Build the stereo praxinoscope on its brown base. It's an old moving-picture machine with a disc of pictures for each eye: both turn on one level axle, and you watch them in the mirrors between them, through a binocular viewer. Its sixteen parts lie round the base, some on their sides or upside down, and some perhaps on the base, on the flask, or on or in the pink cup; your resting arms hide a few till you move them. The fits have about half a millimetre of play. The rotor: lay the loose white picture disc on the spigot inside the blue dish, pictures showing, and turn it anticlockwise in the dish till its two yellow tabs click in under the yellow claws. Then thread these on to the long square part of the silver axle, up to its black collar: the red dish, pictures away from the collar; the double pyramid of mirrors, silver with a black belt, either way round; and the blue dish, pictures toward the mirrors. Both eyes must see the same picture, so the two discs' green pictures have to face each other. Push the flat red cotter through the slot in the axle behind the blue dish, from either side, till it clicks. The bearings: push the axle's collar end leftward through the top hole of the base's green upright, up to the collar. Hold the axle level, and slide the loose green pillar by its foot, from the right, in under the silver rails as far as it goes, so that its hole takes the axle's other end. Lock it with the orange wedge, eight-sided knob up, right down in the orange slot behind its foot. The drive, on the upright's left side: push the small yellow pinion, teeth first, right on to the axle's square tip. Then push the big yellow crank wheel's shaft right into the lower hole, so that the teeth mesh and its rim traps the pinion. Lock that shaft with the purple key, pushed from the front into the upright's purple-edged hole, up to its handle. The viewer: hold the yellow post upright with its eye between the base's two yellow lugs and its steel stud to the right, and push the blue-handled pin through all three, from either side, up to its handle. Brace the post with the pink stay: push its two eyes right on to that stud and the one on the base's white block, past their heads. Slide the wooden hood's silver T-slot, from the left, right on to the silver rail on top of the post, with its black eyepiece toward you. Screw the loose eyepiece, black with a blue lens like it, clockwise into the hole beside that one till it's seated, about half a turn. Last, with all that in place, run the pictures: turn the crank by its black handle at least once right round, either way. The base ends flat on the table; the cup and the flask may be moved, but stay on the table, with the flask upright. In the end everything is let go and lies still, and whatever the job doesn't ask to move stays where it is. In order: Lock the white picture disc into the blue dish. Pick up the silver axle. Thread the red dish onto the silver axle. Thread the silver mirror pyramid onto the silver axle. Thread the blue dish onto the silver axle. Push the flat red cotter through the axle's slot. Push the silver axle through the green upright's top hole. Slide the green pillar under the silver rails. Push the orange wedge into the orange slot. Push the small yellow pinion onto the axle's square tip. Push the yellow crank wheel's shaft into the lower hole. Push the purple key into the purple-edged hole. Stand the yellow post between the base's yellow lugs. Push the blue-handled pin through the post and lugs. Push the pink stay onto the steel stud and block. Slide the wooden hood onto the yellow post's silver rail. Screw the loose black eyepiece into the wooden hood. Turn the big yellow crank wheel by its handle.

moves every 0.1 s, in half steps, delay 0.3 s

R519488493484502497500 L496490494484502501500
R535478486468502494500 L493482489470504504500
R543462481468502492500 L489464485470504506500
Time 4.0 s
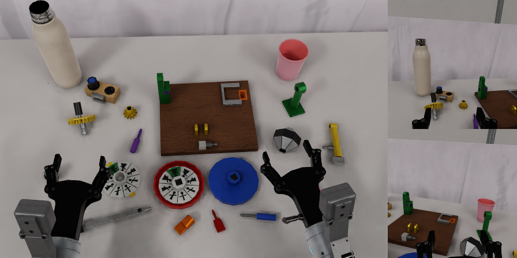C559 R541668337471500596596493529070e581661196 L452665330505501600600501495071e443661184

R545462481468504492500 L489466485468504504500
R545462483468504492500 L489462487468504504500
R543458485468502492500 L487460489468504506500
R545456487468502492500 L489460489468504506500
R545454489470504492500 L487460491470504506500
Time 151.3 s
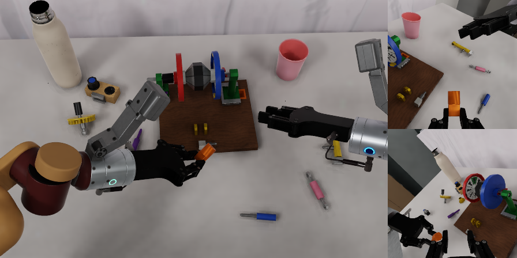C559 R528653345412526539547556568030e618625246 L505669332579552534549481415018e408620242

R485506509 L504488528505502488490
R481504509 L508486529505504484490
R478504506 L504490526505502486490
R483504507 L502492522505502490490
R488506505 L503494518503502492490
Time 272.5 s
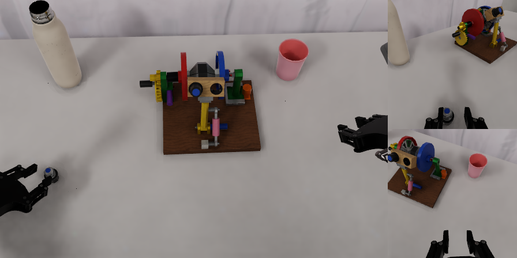C559 R563648335470574560590500545027e632606234 L430682329555544571578503438032e393613211

L490510501492512503500
L488512501492512503500
L490510501494510502500
L492506501
L496500502
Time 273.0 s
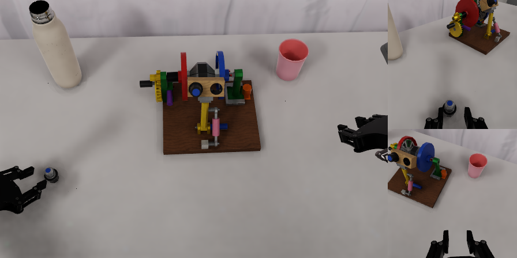C559 R563648335470574560590500545027e632606234 L428684328561549563572500430032e394615214

hold
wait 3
L507508509
L513514515
L515514517500502500500
L505508510
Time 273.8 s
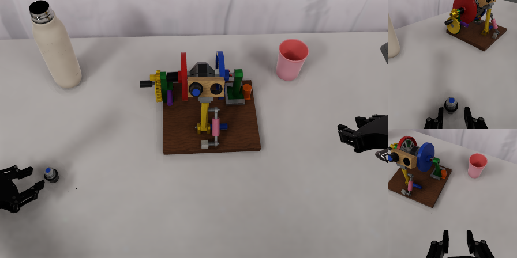C559 R563648335470574560590500545027e632606234 L428685329562550561570500429032e395616217

L503504508
L505506508
L509508511500502500500
L505508508
L505506508
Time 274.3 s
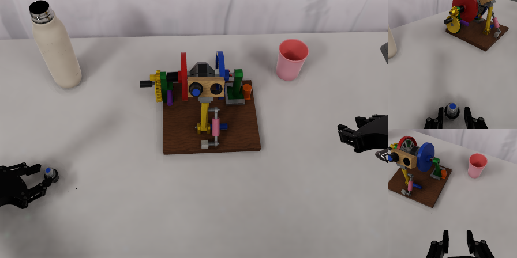C559 R563648335470574560590500545027e632606234 L430688332562550560570500428032e397619219

L505506508
L504504506500502500467
L500502502500500500467
L498500502500500500480
L500500500500500500481
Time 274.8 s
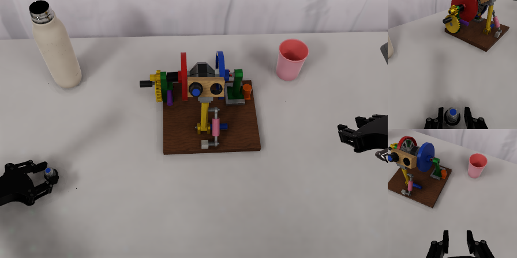C559 R563648335470574560590500545027e632606234 L432689333563550559569499427020e398621221

L500500502500500500481
L502500500500500500481
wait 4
L504488498
L510476499
L537472492
L561474488
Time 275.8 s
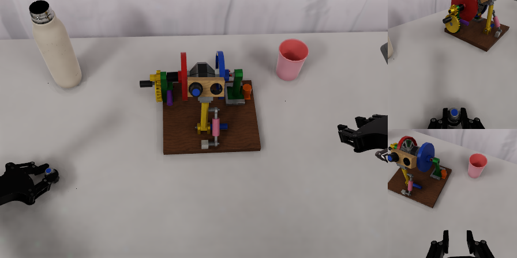C559 R563648335470574560590500545027e632606234 L432689333563551559569499427019e398620221

L561482484
L561488484
L567494483
L576494479
L547498485
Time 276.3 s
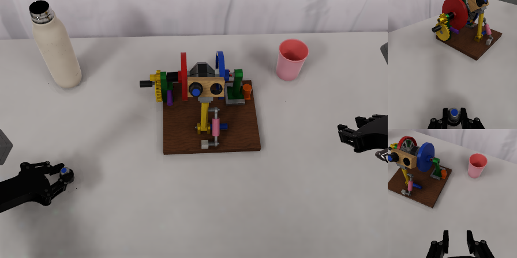C559 R563648335470574560590500545027e632606234 L444684331562551560569500428019e396617218

L543502487
L545508489
L553508486
L543506487
L527502492
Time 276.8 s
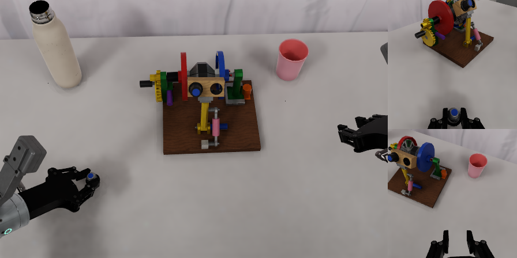C559 R563648335470574560590500545027e632606234 L457684328562550560569500428019e395617217

L520506493
L518510495
L519512493
L514510497
L512506499
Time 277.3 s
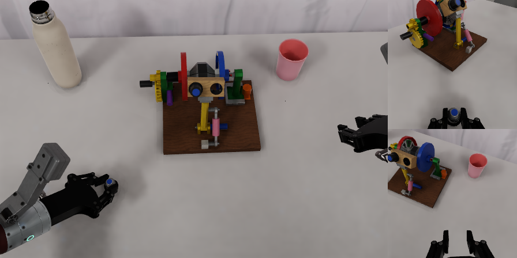C559 R563648335470574560590500545027e632606234 L464686326563550559569500428019e396619217

L508506499
L504510498
L502512500
L500510502e504514496
L500506502
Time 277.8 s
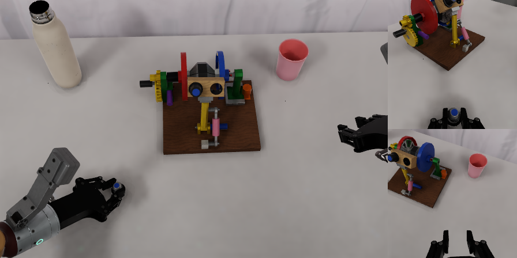C559 R563648335470574560590500545027e632606234 L466688325563550559569500427019e397621217

hold
hold
hold
hold
L500498500500500500518
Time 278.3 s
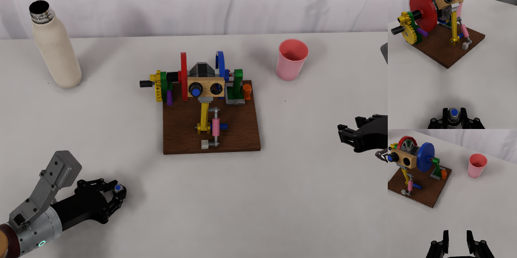C559 R563648335470574560590500545027e632606234 L466690325563550559569500427019e397622217

L500498500500500500518
L500500500500500500515
hold
hold
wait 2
R474512494500498500510 L494496494
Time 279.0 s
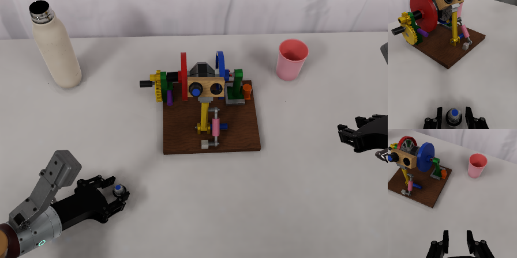C559 R563648335470574560590500545027e632607235 L466689325563550559569500427036e397622217

R447522490500498500510 L489490489
R425532485498498500506 L487488489
R451522489 L494492494
R451520489500494502500 L495492492
R443524490502494504500 L491488489
R427532483502492504500 L487488489
R455522489 L494492494
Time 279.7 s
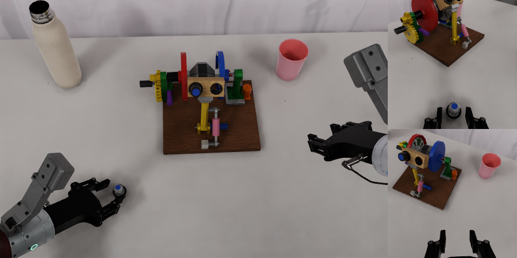C559 R552652334470573561589499545037e628612240 L464688323563551559569499427036e396619215

R455522487502494504500 L488480495508496495500
R443526490506492504500 L480464497517492491500
R427534481504490506500 L472462494519490491500
R453522487502494504500 L486476495513494493500
R455522487502494502500 L488470505511494493500
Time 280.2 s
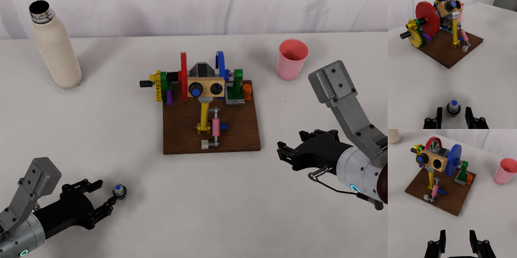C559 R538658332464570562587500550037e624617243 L460683321562545564571502430036e394616212

R441524488506492504500 L483446519517490491500
R427534483504490506500 L478436525519490491500
R457524487502494504500 L489464513511494493500
R457522487502494504500 L489462517511494493500
R443526488506494504500 L488446527515492491500
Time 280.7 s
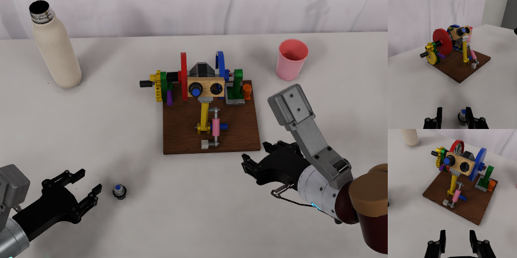C559 R523663330457565563583501555037e619623247 L455671324560530574576506436036e392612208

R427534481504490504500 L484434535519490491500
R455524487502494502500 L491460521512494495500
R457520489502494504500 L495464522513494493500
R443526490506494504500 L490452529517490489500
R429534483504492504500e457538507 L488442535521490489500
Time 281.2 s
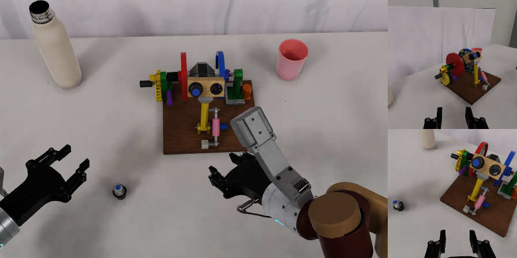C559 R510668327452561563580501560037e612629249 L452660329557518580581507441036e392612208

R455524485502494502500 L492464524512494495500
R457522487502494504500 L493478516513492493500
R443526490506494504500 L493478516517490489500
R429532481506492506500 L495480514519490489500
R455522485502494504500 L495486510512494495500
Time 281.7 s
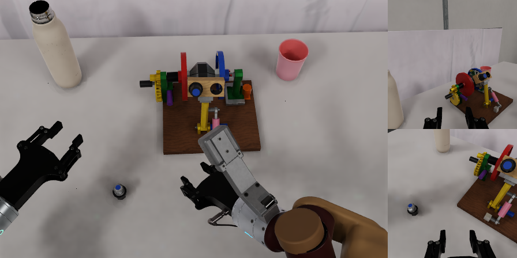C559 R498673326447556564577500564037e605635251 L450649336551501586585509449036e394615210

R457524487502494502500 L498498504e504516496
R443526490504494502500 Le502510494
R433530481502494502500
R457520487
R465518490e470520496
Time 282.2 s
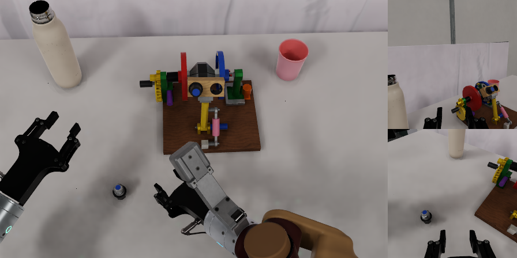C559 R484679323442551563573500568037e597639253 L450647337548492588588509453036e395620211

R466516494e468520494
R464514492
R474512496
R478510495
R482510493
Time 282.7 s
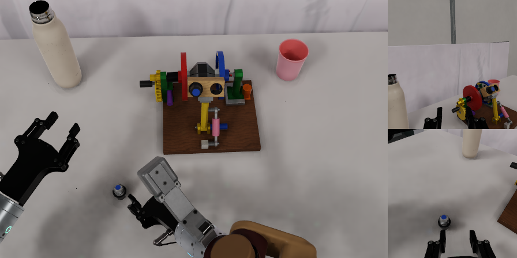C559 R474683321440551562572500569037e589643253 L450647337547492588588509453036e395620210

R484508495
R484508495
R484508495
R484508495
R490506495
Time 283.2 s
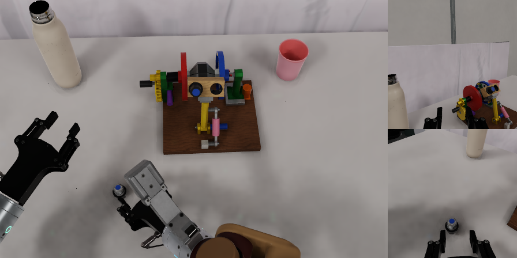C559 R470684321441550563572500569037e585645254 L450647337547492588588509453036e395620210

R496504496
R498504498
hold
R498502498
R498502496
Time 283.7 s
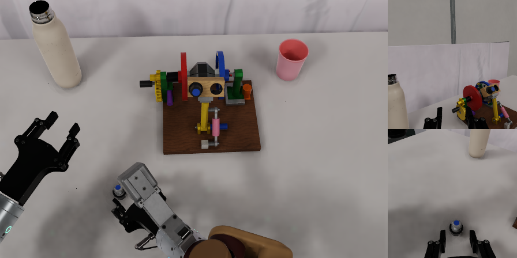C559 R468685320441551563572500569037e582645254 L450647337547492588588509453036e395620210

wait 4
R491504507
R485510515
R485510517
R493504512
R493504510502502500500
R493504512
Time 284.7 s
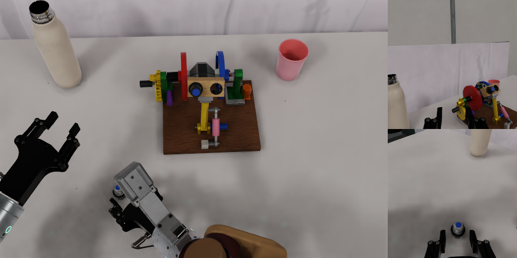C559 R466687322441551562572500569037e580645254 L450647337547492588588509453036e395620210

R491506509
R493506510
R493504510500502500500
R493504510
R495502508500500500463
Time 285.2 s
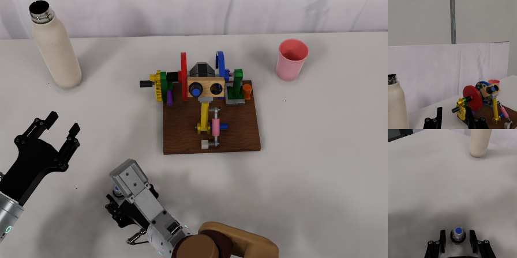C559 R464688324441550563573500568037e577646255 L450647337547492588588509453036e395620210

R500500506500500500463
R502498504500500500477
R502498504500500500482
R502498504500500500482
R502498504500500500482
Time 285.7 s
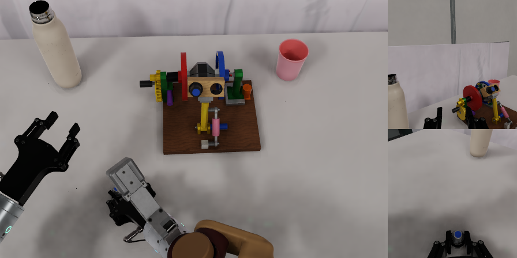C559 R463689324441550563573500568019e576646255 L450647337547492588588509453036e395620210

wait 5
R500488500
R500478500
R498470500
R500470500
R504462504495500516490
R509454509488500529490
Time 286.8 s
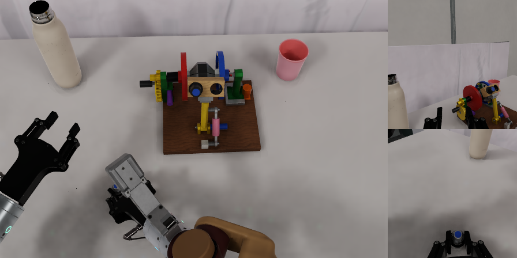C559 R463686325441551563573500568019e577645256 L450647337547492588588509453036e395620210

R525450518484500533490
R530444524484498533490
R523464520491500517490
R523466520493500516490
R527452520488496523490
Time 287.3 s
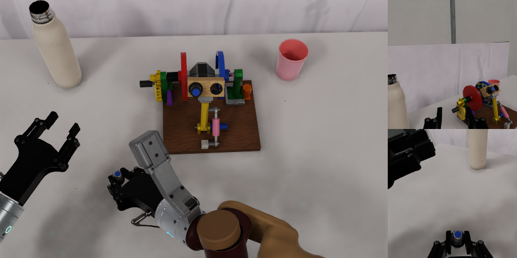C559 R466675327431544558570521568019e583644255 L450647337547492588588509453036e395620210

R534456530489500519490
R534454530489498517490
R534450528487496519490
R544450537489500517490e518494495
R540450535489498519490e514496497 L530496500504504498496
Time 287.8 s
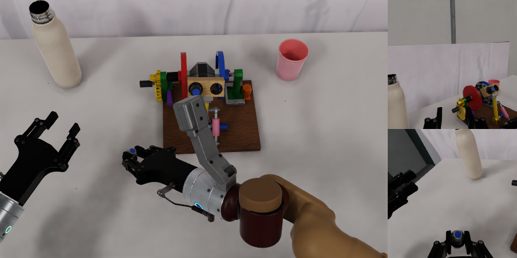C559 R472664332421536550562543566019e590642254 L450647337547492588588509453036e396621211

R540452535487496521490 L558492498508508497500
R544458537487498517490 L566488499510510495500
R542454537487498517490 L568486501510510495500
R540452535485494519490 L570486503512512495500
R540456535485496517490 L564486502512512495500
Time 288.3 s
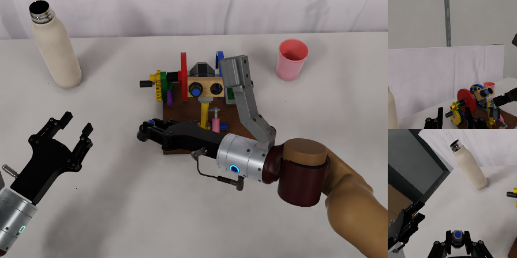C559 R483651341414527544550561561019e594639255 L459646337551487585586510450033e398625213

R538460535485496517490 L562488506510510495500
R534462530485494517490 L566486508512510495500
R532464532487496515490 L566484508512512495500
R524470526487494515490 L555484516510512495500
R517478517487494513490 L545484519510510497500
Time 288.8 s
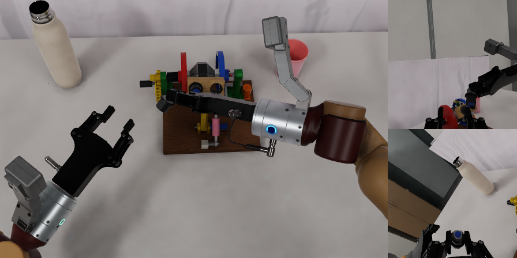C559 R492640348408518535535577553019e596634258 L477642338559476577581512442033e405634219

R513484515489496511490 L537486519510508497500e536528527
R509486511491496509490 L529488516508506497500e533524522
R507490509493496508490 L519488513506504496500
R502492506 L509492509
R500494504494498506490 L507492509
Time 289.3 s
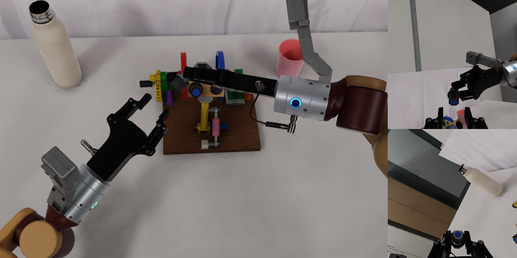C559 R497635352405511529523586546019e594631262 L489639342565467569575514436033e413640226

R500494500491496507490 L509494511
R502496502491496507490 L511494511
R502494504491496507490 L509494511
R500494504491494507490 L509494511
R500494504491494507490 L509494511
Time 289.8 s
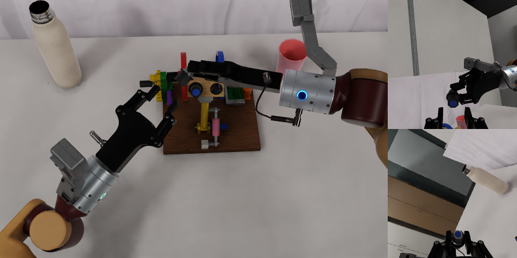C559 R498633353404507525517590541019e593630263 L492638344565466568575515435033e416642229

L506496506
hold
R496502498
R496502498
hold
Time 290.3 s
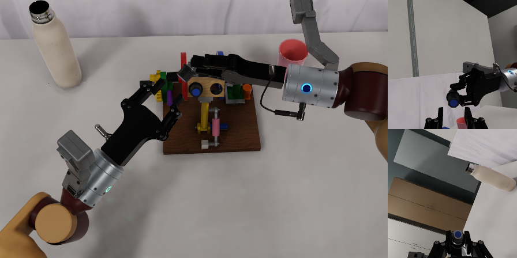C559 R499632354403503522512592537019e591629265 L493637346565466568575515435033e417642231

hold
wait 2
L509496509
L515492515
L517488515
L509494509
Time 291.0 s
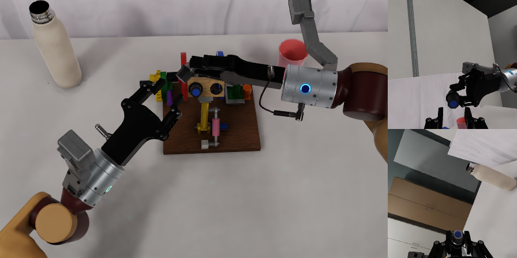C559 R498632354402503522511592536019e591629265 L494637347565466568575515436033e418642232

L508496507
L507496509500502498500
L509492511
L507494509
L508494507
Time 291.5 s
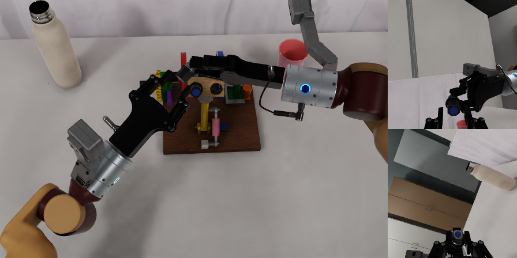C559 R498632354402503522511592536019e591629265 L497635349566466567575515435033e420643234

L508496507
L506496504500500500467
L502500502500500500467
L500500500500500500481
L500500500500500500481
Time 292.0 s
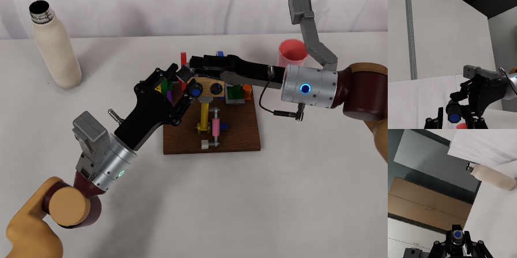C559 R498632354402503522511592536019e591629265 L499634351566465567574515435020e421643236

L500500500500500500481
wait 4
R500500500500500500514
R500500500500500500511
R500500500500500500508
hold
hold
hold
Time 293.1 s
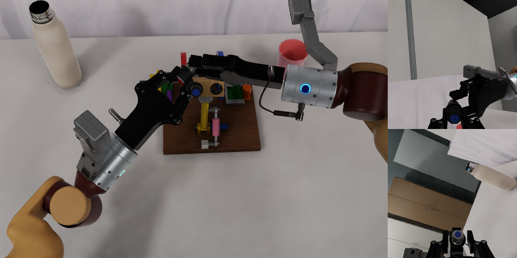C559 R498632354402503522511592536029e592629265 L499634351566465567574515435019e422643236

R520498495
R541498489
R555502492
R555502492
R540504495507508488500 L502502500491490509490
R526508498514516475500 L504506500483480517490
R527506490514514471500 L515504491481480519490
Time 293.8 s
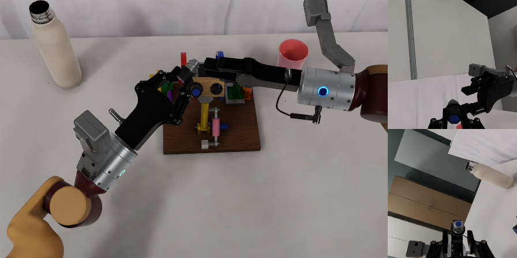C559 R507631352402503521511592537029e597628262 L499634351566465567574515435019e420642236

R537508484514512471500e554488470 L519510491479480519490
R553514486514514471500e557484464 L523514492481480519490
R560522480512512469500 L525518492481480519490
R566524478512512469500 L529518492479482519490
R569520481512510471500 L530516494481484519490
